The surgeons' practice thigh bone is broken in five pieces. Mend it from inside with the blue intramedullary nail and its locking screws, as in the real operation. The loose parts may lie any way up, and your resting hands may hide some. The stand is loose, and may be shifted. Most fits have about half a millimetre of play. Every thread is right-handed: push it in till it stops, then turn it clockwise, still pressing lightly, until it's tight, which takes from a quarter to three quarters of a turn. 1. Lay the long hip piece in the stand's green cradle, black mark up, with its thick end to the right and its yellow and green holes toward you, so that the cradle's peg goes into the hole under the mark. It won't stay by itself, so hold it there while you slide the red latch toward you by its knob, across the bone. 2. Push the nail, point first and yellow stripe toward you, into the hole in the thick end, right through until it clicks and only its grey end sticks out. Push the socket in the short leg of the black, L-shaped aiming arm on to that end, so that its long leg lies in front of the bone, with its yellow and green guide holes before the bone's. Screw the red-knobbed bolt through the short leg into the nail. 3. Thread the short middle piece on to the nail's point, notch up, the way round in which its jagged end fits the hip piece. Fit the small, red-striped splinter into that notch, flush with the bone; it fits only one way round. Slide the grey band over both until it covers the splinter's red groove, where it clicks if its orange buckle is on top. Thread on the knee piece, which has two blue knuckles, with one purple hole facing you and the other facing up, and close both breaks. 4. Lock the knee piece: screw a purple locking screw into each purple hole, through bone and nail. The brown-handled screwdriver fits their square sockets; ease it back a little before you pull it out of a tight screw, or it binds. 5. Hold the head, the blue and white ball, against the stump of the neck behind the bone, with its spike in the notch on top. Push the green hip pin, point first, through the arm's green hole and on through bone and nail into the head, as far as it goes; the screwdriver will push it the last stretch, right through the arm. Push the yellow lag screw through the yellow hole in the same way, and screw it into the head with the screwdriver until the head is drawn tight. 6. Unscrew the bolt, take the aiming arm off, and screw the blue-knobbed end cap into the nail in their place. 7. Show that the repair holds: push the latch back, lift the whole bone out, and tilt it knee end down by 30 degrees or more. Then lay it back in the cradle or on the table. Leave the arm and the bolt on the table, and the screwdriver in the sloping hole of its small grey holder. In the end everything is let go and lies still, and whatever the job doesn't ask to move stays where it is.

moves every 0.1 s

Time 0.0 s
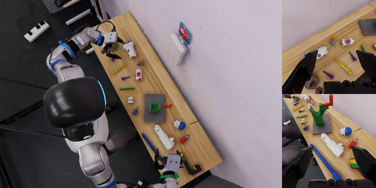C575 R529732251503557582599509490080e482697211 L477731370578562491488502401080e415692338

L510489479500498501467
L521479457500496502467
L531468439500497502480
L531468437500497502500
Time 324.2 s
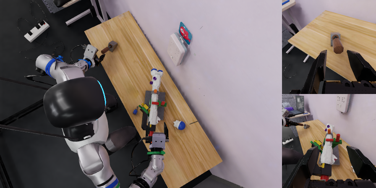C575 R518721279504524597600500496060e487687207 L449750378545549575585502448042e408689334

L516515519
L508513516
L504511514
L505510514
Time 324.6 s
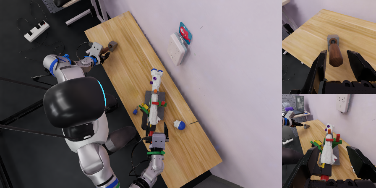C575 R518721279504524597600500496060e487687207 L453754383545551574585502447042e413693336

L502507510
L500503506
L500500503499499499460
L501500503499499499460
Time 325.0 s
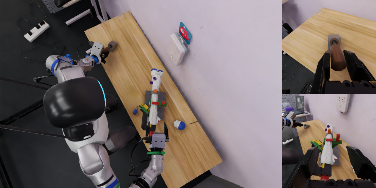C575 R518721279504524597600500496060e487687207 L453755384544551574585502448025e415694336

L501499503500499499473
L502499502500499499480
L501499502500499499479
L501500502500499500479
hold
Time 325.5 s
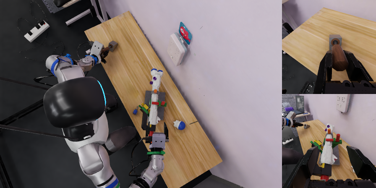C575 R518721279504524597600500496060e487687207 L453755384544551574586502448022e415694336

hold
hold
hold
R512513500495513509500 L498497496
R524526499490527517500 L495494492
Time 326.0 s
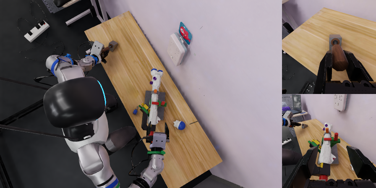C575 R520723279512527596599503487060e487688208 L453755384543551574586501449022e414694336

R531536499487536524500 L494490487
R530540499487537527500 L493489486
R529540500487536527500 L491486481
R529540498487536527500 L488484477
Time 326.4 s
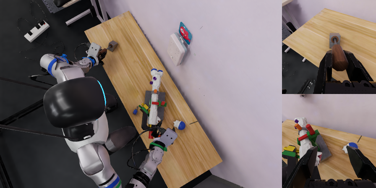C575 R532735279541548578579524444060e489691212 L450751379542552574586502450022e410690335

R528542498487537527500 L496481469501510498490
R530543496486538527500 L506480463501520497490
R530540496486537526500 L521478457501533495490
R529540494486537526500 L529477452501541494490
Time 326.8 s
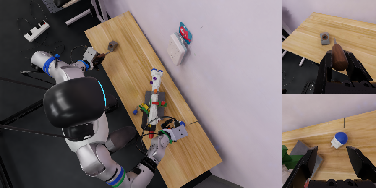C575 R543748279552572547537531412060e494697223 L451745368561550562571501430022e406683335

R517528494490524518500 L532478448501545493490
R505515495495511509500 L531478445501546493490
R501504496498502502500 L528479444500546494490
R499499504 L526479444501546495490
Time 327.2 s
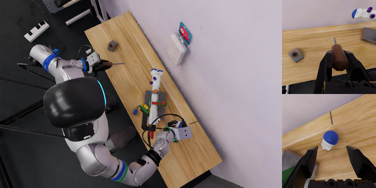C575 R546754276550580533519527406060e497699230 L462737352587543522525500403022e407678339

R499499504 L525480443500546495490e508491512
R499499505 L526479443500546494490e511493513
R499499504 L525479444500546494490
R500499503 L524479445500546495490
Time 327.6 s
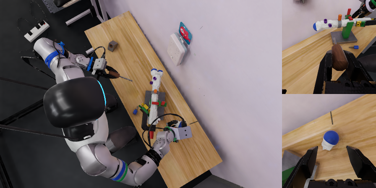C575 R546753277550580533519527406060e497699230 L473730335589537473470502405022e412676344

R499499502 L522481446500544496490
R500500502 L519483448500541497490
L513493460499526499490
L508500474498513501490
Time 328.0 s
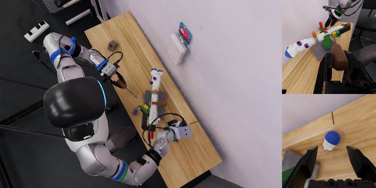C575 R546753277549580534520528406060e497699230 L481725321572534440435505424022e419676349

L503504484498504501490
L504502488
L501500491
L501498494
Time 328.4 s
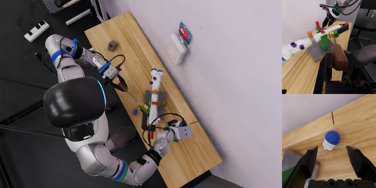C575 R546753277549580534520528406060e497699230 L482727318571535438433504426022e420678349

L500498495
L500498495
L500497495
L499497495
L500497496
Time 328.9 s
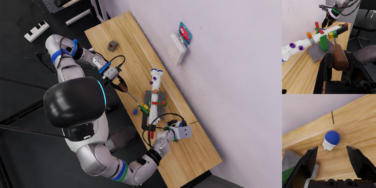C575 R546753277549580534520528406060e497699231 L482726317570534438433504426022e420679349

L500498498
hold
hold
R505512503499501501500
R510525507498502502500
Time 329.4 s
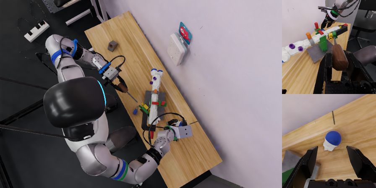C575 R546755280548580535519529406060e498699233 L482726317570534437433504426022e420679349

R512528504497503502500
R513523495496503500500
R511518495497502499500
R509517498
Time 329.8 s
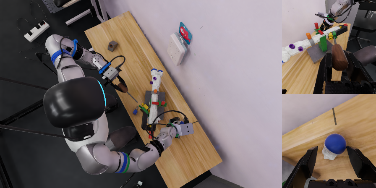C575 R549762282548581533517528406060e499699243 L482726317570534437433504426022e420679349

R505512497
R503506495
R503502495498500499460
R502501497498499499460
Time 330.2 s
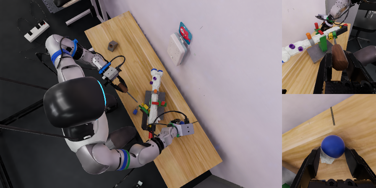C575 R550765281548582532516528405046e500699247 L482726317570534437433504426022e420679349

R502500498499499499460
R500500498499499500460
R500500498499500500460
R500500499499500500460
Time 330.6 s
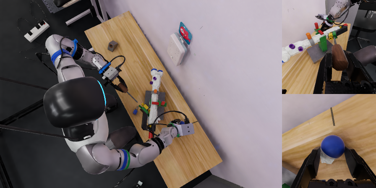C575 R551764281548582532517527405046e500699247 L482726317570534437433504426022e420679349

hold
hold
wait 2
R499489499
R498478499
